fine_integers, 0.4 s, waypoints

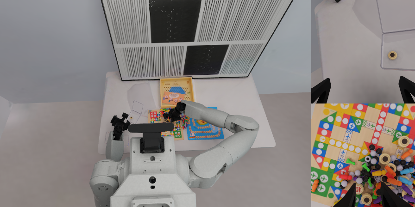R 447 -144 87, -11 34 -93, 95 30 0, 33. L 451 245 140, 78 -2 -63, -35 -85 -40, 89. Camera -81 -17 1420, 46 -1 -89, -4 -100 -2
44692,-14417,8668,-16751,-22840,-3097,3279,45118,24524,14010,-25419,7455,-12230,8941

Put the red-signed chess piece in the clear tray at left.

43926,-18229,4917,-16594,-23072,-2862,3350,45219,24721,14109,-25419,7455,-12230,8912
